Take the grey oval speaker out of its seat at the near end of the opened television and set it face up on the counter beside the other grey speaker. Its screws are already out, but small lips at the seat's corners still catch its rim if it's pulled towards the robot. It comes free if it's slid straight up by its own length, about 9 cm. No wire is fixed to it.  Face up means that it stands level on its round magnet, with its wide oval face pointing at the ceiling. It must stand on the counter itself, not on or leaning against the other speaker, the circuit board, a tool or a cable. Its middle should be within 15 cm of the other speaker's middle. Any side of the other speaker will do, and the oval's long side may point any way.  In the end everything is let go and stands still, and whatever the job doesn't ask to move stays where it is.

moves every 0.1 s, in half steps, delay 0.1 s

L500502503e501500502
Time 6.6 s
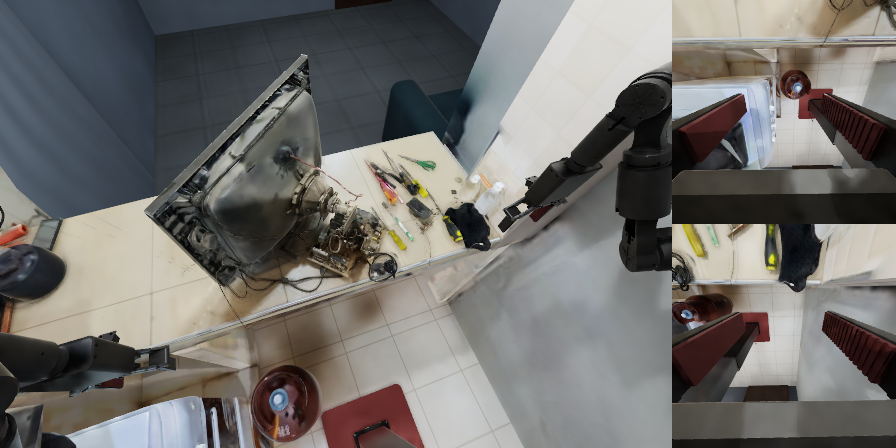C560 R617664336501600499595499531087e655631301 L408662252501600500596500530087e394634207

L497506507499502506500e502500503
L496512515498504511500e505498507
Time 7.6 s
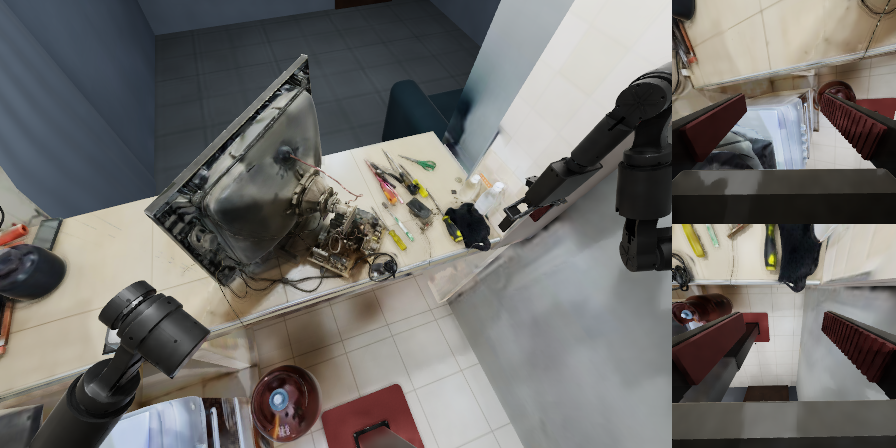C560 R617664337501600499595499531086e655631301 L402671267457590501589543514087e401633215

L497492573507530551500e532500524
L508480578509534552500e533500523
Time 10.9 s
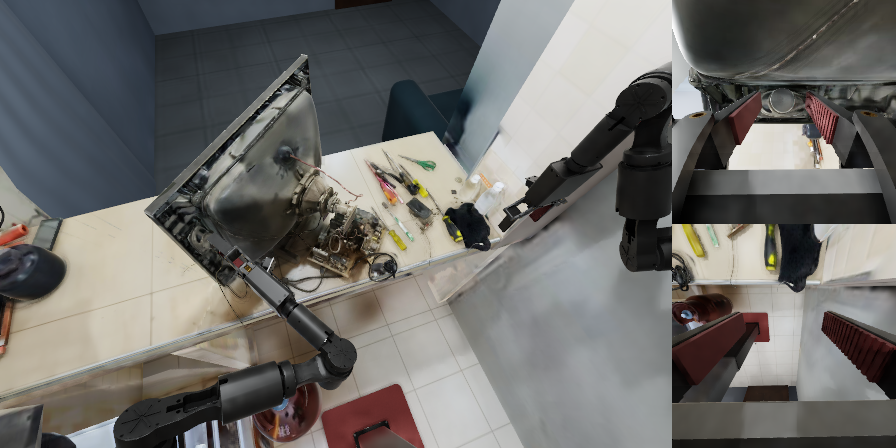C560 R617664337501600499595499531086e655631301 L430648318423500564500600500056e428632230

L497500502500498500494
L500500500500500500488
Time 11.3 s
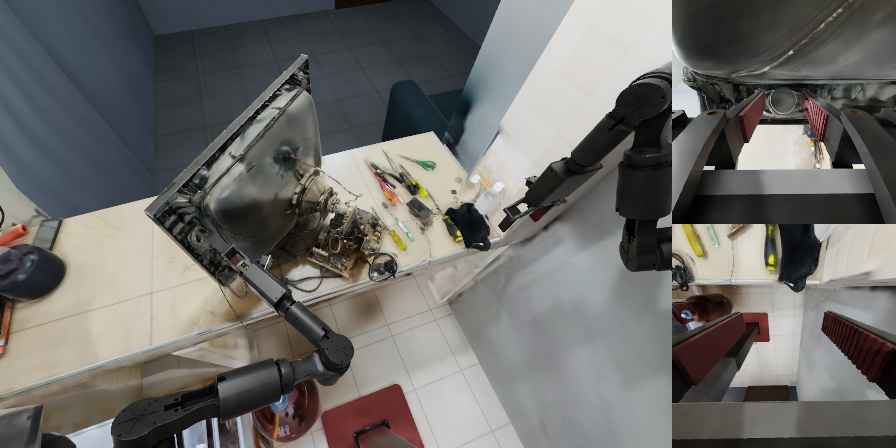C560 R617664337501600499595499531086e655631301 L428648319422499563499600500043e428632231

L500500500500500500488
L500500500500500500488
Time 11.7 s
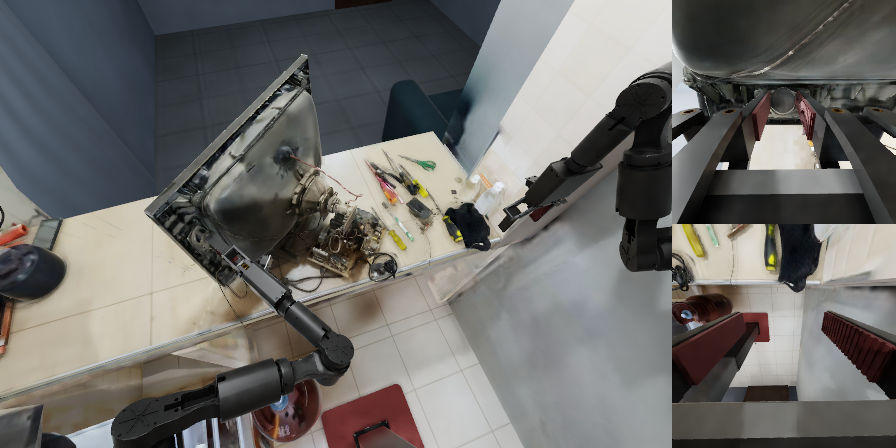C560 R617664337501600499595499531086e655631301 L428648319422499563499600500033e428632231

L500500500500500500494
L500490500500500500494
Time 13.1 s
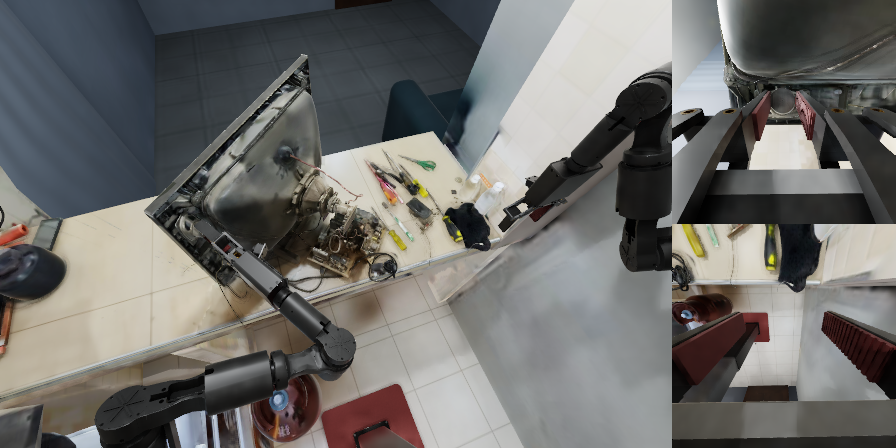C560 R617664337501600499595499531086e655631301 L428634319422500563500600499033e425626235

L501470502
L501470502
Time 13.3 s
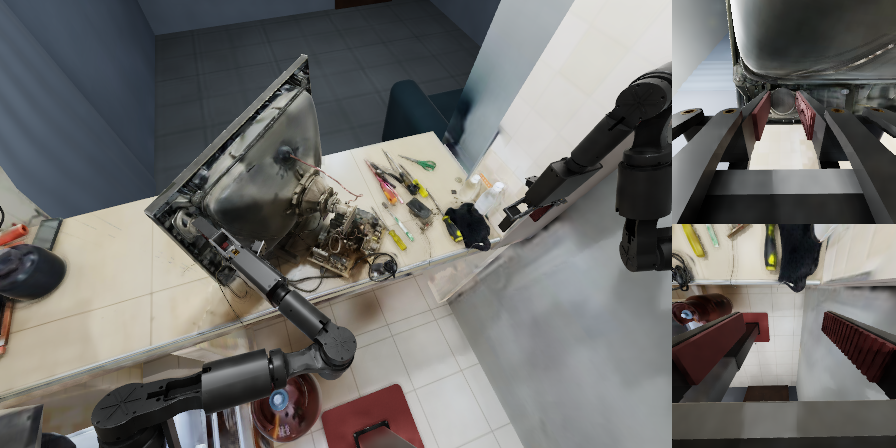C560 R617664337501600499595499531086e655631301 L428631319422500563500600499033e424625236

L500470500
L500470500
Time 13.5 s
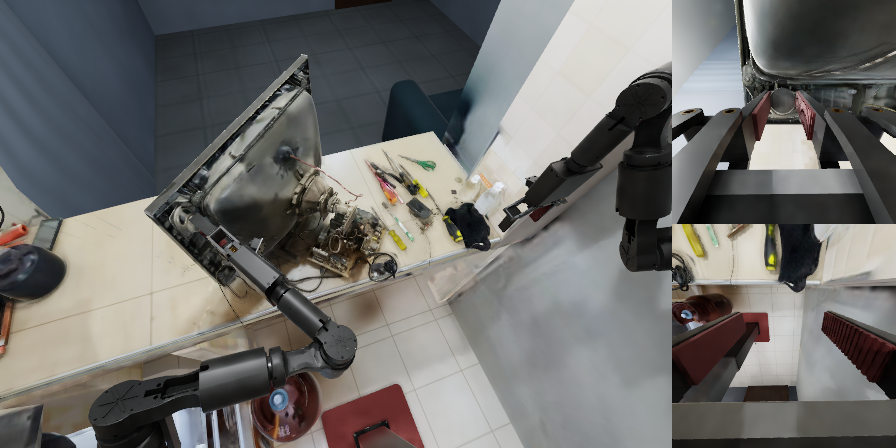C560 R617664337501600499595499531086e655631301 L428628319422500563500600499033e424624237

L500478500
L505480497
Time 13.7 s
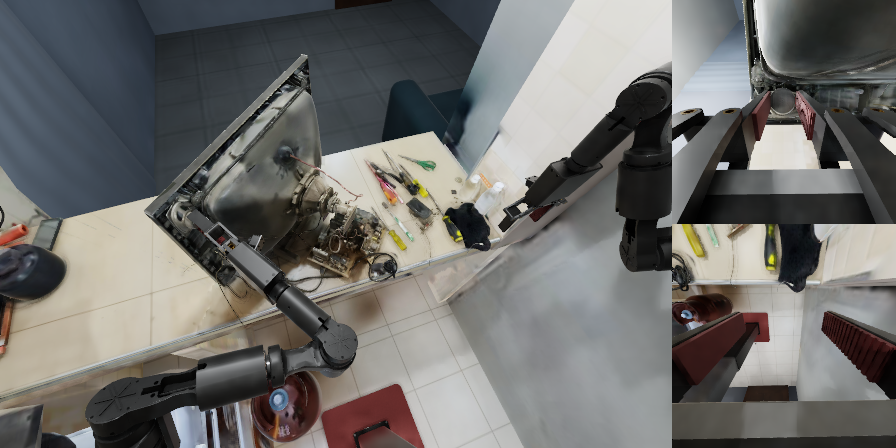C560 R617664337501600499595499531086e655631301 L429625319423500563500600499033e424623237

L509478491
L510482493
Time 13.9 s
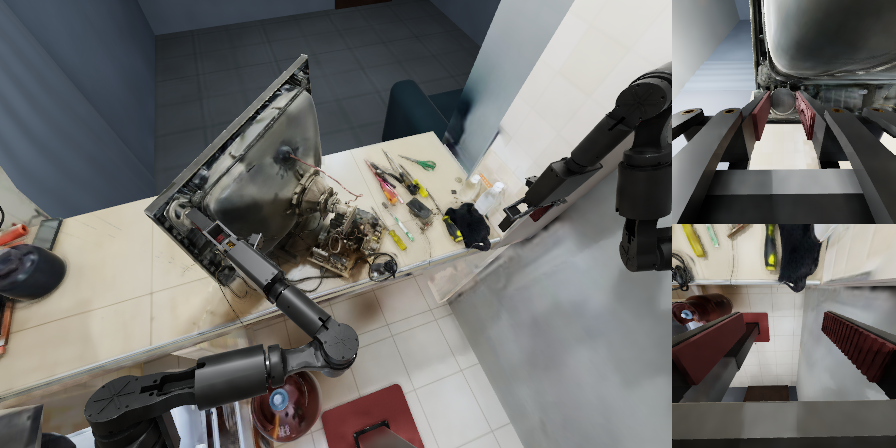C560 R617664337501600499595499531086e655631301 L429623318422500563500600500033e424622238

L512486489
L517486486
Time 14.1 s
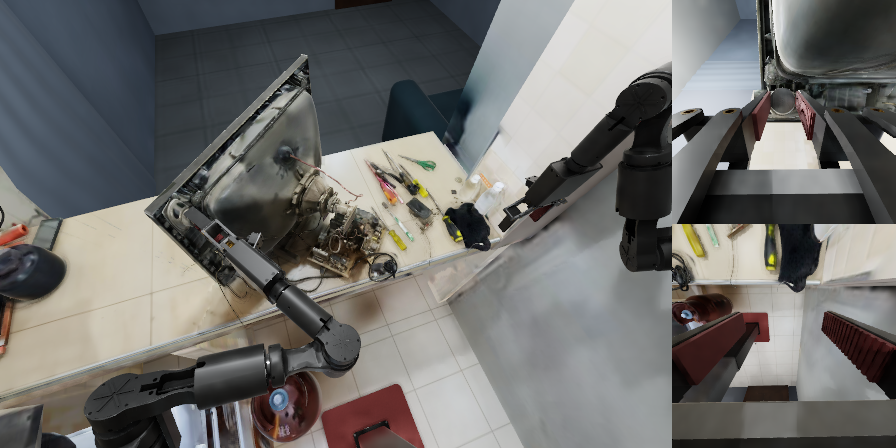C560 R617664337501600499595499531086e655631301 L430621318422500563500600500033e424622239

L519486485
L519488485
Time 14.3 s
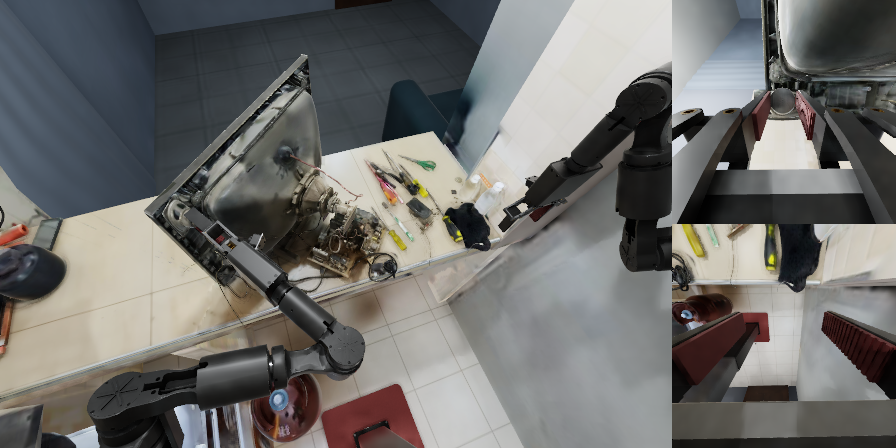C560 R617664337501600499595499531086e655631301 L431619316422500563500600500033e425621239

L520490483
L521492485
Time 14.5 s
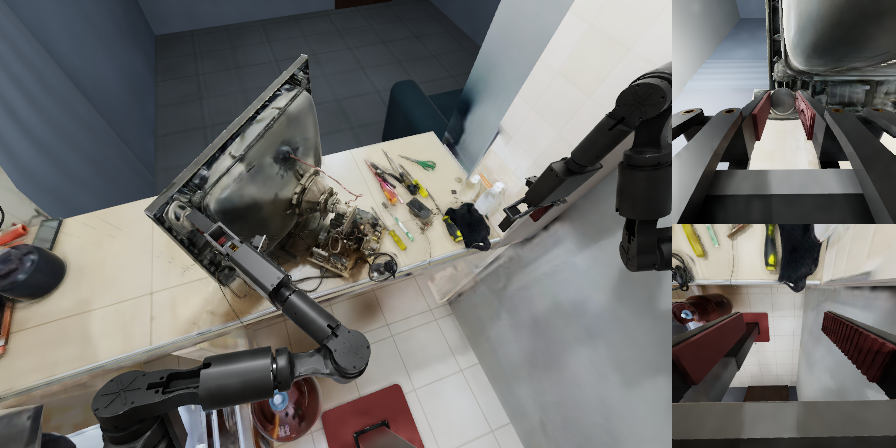C560 R617664337501600499595499531086e655631301 L433618314422500563500600500033e427621240

L520492486
L518494487
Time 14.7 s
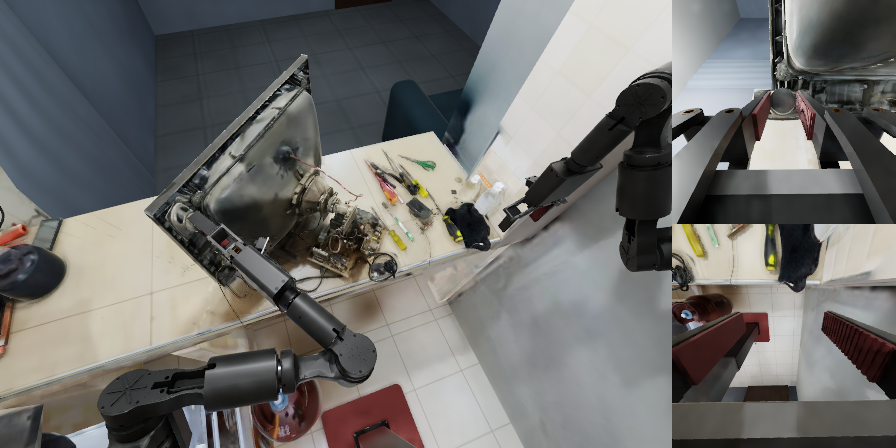C560 R617664337501600499595499531086e655631301 L435617313422500562500600500033e428621240

L516494489
L515494490
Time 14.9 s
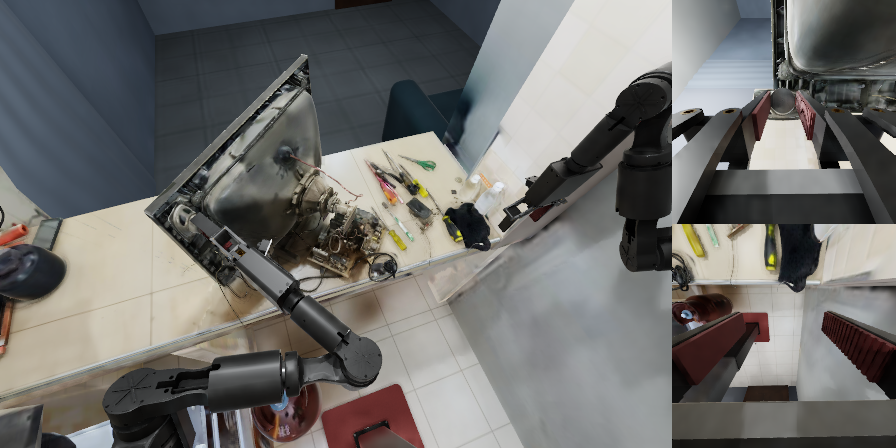C560 R617664337501600499595499531086e655631301 L436617311422500562500600500033e430621240

L511496492e511514492
L513490491e514514492
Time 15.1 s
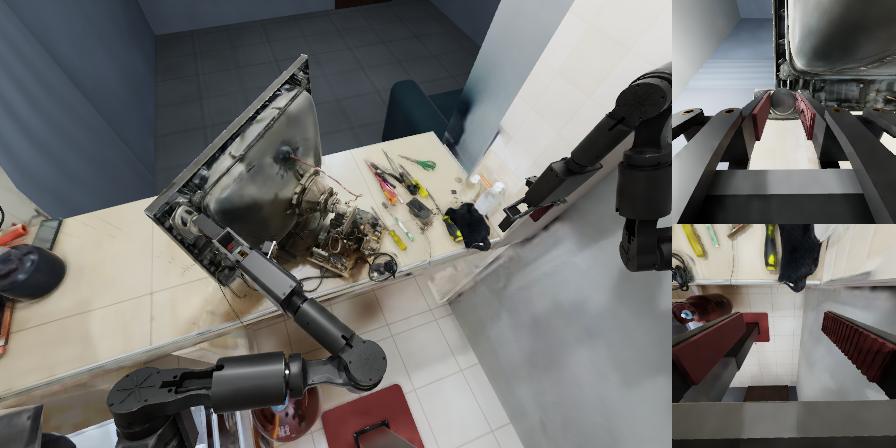C560 R617664337501600499595499531086e655631301 L438616310422500563500600500033e431622240

L518488487
L521484488
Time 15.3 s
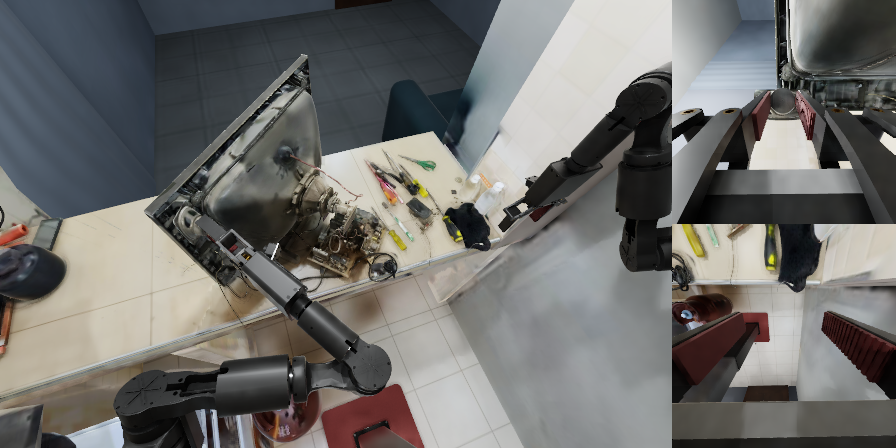C560 R617664337501600499595499531086e655631301 L440615309422500563500600500033e433623240

L521482488
L518484487
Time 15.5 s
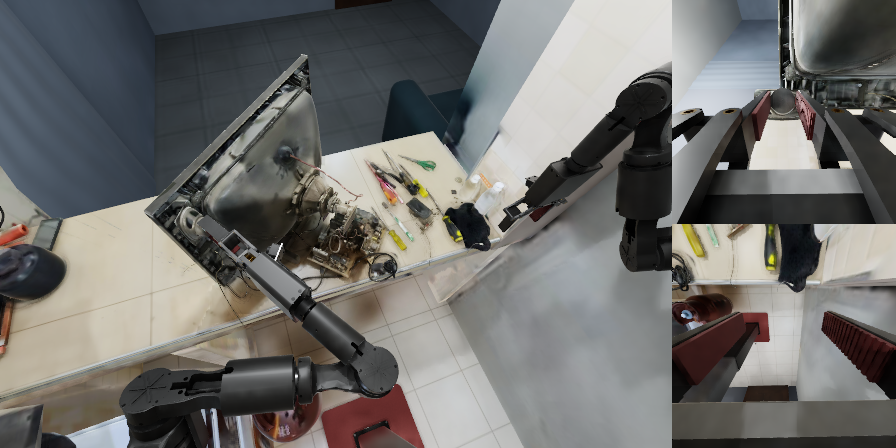C560 R617664337501600499595499531086e655631301 L442613308422500563500600500033e435623240

L510492493
L504498499e505508494
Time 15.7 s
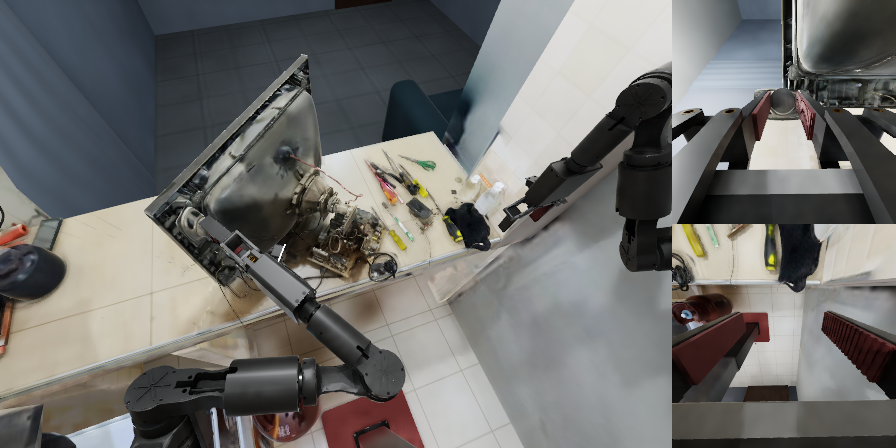C560 R617664337501600499595499531086e655631301 L443612307422500563500600500033e436622241

Le503510493
hold
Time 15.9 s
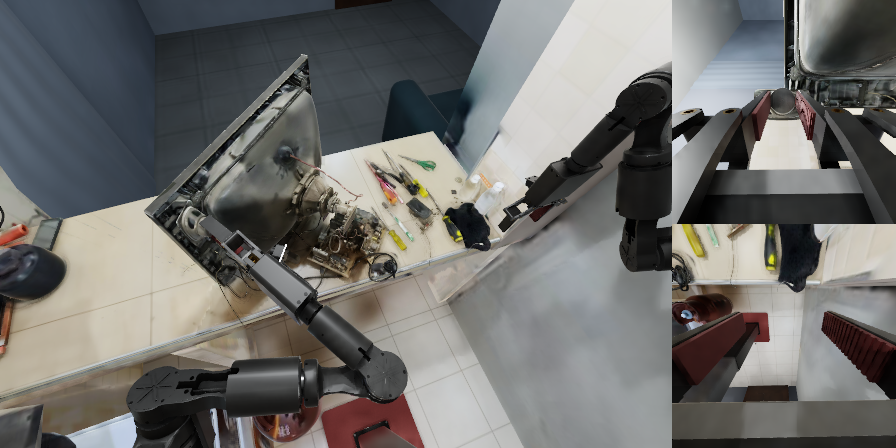C560 R617664337501600499595499531086e655631301 L444611307422500563500600500033e436623241

hold
hold
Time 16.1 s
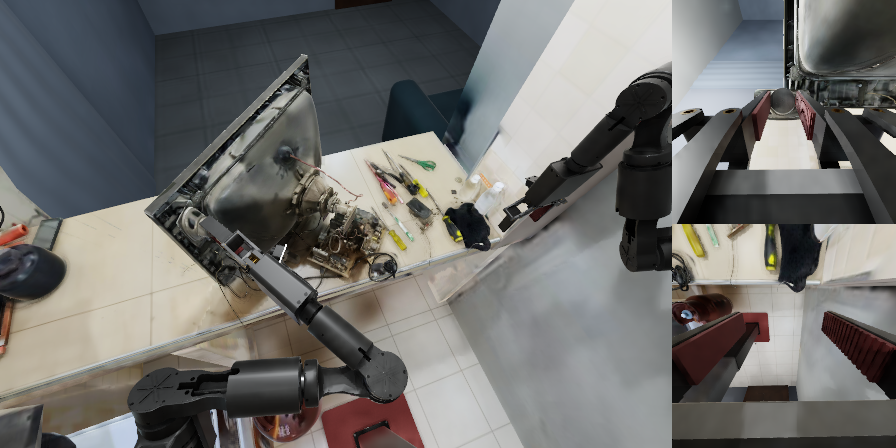C560 R617664337501600499595499531086e655631301 L444611307422500563500600500033e437623240

R490496502500498503500e496496505
R465484510497494507500e485484517
R434464517496488512500e471466532
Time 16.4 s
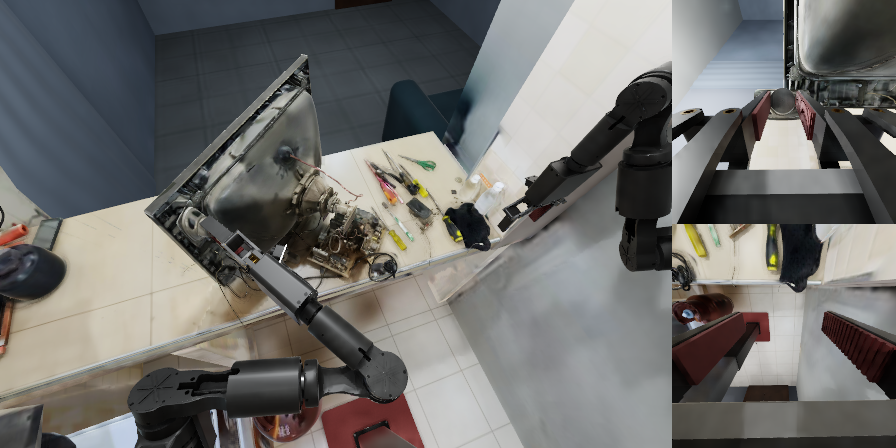C560 R615663337500600498595501532086e654630302 L444611307422500563500600500033e437623240

R403444521493484517500e459448546
R383424521490482521500e450430554
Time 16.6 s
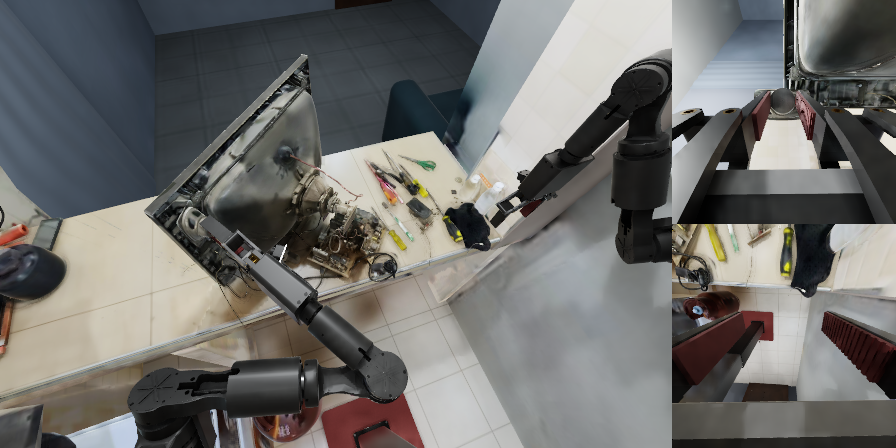C560 R607659338494600496593507537086e651626306 L444611307422500563500600500033e437623240

R371404517490482524500e447414557
R367386512489482527500e447400554
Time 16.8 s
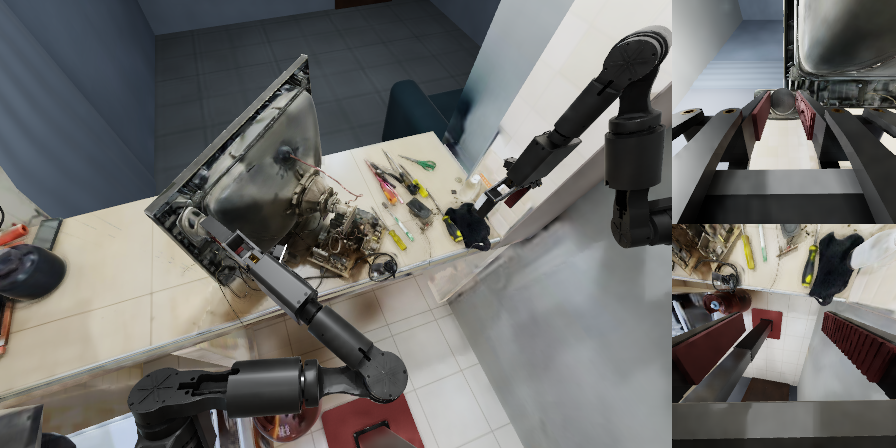C560 R594651340487599491589516542086e646618311 L444611307422500563500600500033e437623240

R373370506489482527500e449388550
R382356499488486525500e454378542
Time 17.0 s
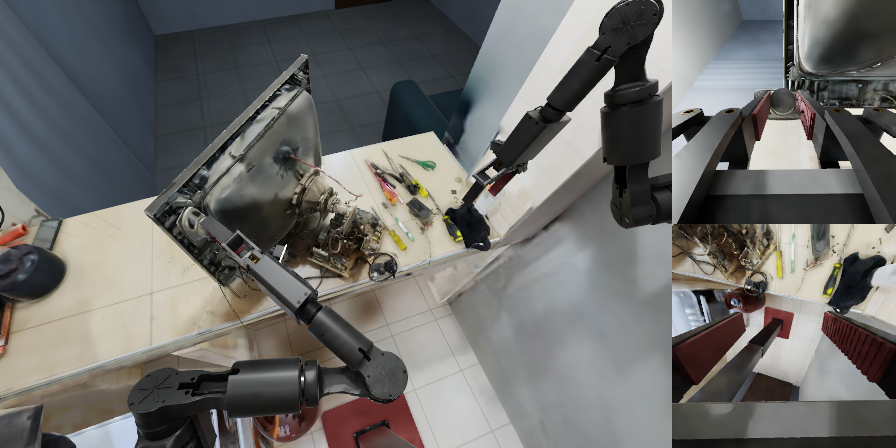C560 R580639341478596486584526547086e640608316 L444611307422500563500600500033e437623240

R394350496487492524500e461374532
R409348492487496524500e472376522
